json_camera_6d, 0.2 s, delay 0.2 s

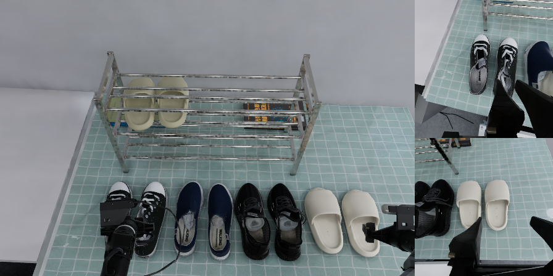R 518 269 1007, 2 4 100, 100 5 -2, 99. L -228 254 1018, -11 3 99, 99 -5 12, 32. Camera 1126, 0 -61 -80
{"right": {"position": [0.518, 0.269, 1.007], "rotation": [0.050, -0.998, 0.034, 0.999, 0.049, -0.017], "gripper": 0.099}, "left": {"position": [-0.228, 0.254, 1.018], "rotation": [-0.049, -0.999, 0.020, 0.992, -0.047, 0.116], "gripper": 0.032}}

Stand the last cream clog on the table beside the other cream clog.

{"done": true}
